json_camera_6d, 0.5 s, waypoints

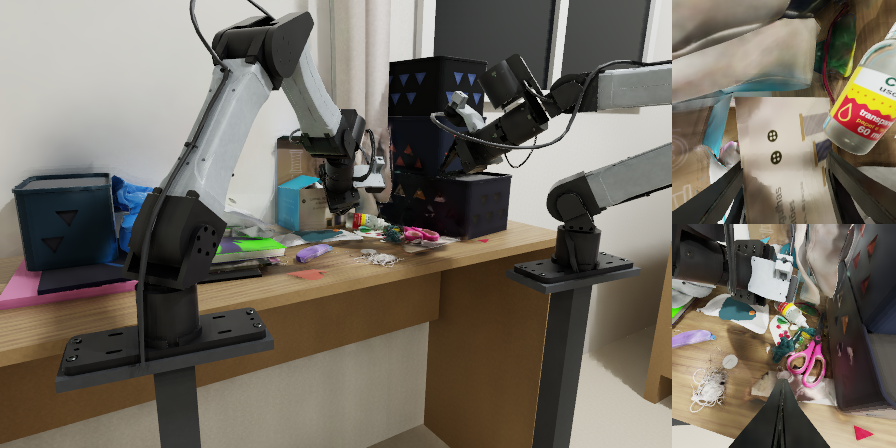R 202 -100 839, -60 38 71, 71 -17 69, 0. L 5 -55 1025, -2 39 92, 26 89 -37, 57. Camera 251, 0 -97 -23
{"right": {"position": [0.202, -0.100, 0.839], "rotation": [-0.380, -0.910, 0.165, 0.706, -0.170, 0.688], "gripper": 0.000}, "left": {"position": [0.005, -0.055, 1.025], "rotation": [0.964, -0.236, 0.122, 0.265, 0.889, -0.375], "gripper": 0.057}}

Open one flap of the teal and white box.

{"right": {"position": [0.202, -0.100, 0.839], "rotation": [-0.382, -0.909, 0.167, 0.705, -0.170, 0.688], "gripper": 0.000}, "left": {"position": [0.015, -0.081, 1.029], "rotation": [0.960, -0.263, 0.093, 0.279, 0.901, -0.331], "gripper": 0.056}}
